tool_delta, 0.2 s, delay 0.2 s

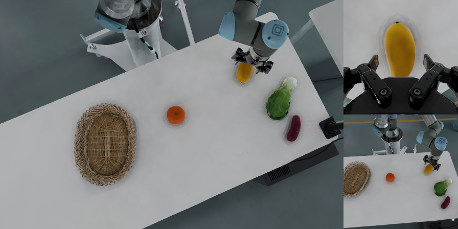R 300 1031 344, 0 100 -1, -91 0 43, 88. Camera 1073, 0 99 15, 100 0 0

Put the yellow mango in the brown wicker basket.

R500500524500500500501
